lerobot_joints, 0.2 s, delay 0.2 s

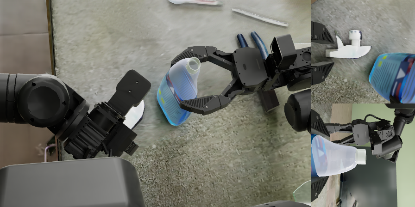R joints -18 -65 42 -76 -63 -29 88, 371 -240 124, -8 99 -14, 100 9 0, 79. L joints -75 16 -95 -109 134 36 73, 304 -126 30, 23 -19 -95, -70 -71 -3, 39. Camera -4 -4 1056, 34 -19 -92, -13 -98 15
{"right_j1.pos": -18.1, "right_j2.pos": -65.0, "right_j3.pos": 42.0, "right_j4.pos": -76.5, "right_j5.pos": -63.3, "right_j6.pos": -28.7, "right_j7.pos": 87.5, "right_grip.pos": 73, "left_j1.pos": -75.4, "left_j2.pos": 15.8, "left_j3.pos": -95.4, "left_j4.pos": -108.6, "left_j5.pos": 133.6, "left_j6.pos": 35.7, "left_j7.pos": 72.9, "left_grip.pos": 36}

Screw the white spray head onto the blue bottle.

{"right_j1.pos": -18.1, "right_j2.pos": -65.0, "right_j3.pos": 42.0, "right_j4.pos": -76.5, "right_j5.pos": -63.3, "right_j6.pos": -28.7, "right_j7.pos": 87.5, "right_grip.pos": 35, "left_j1.pos": -76.5, "left_j2.pos": 15.0, "left_j3.pos": -97.6, "left_j4.pos": -107.5, "left_j5.pos": 133.0, "left_j6.pos": 34.5, "left_j7.pos": 71.1, "left_grip.pos": 30}
